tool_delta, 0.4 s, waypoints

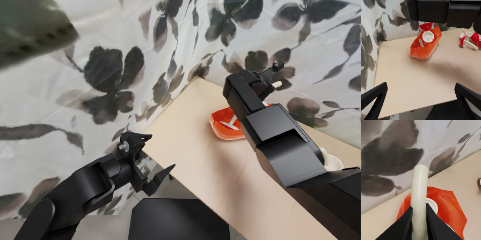R 358 491 427, 75 59 29, 42 -9 -90, 17. L -46 400 137, 71 42 57, 63 0 -78, 99. Base. Camera 688, 2 86 50, 100 -2 0

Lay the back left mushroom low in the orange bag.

R463499518508493511485 L500500500500500500500 B500500500
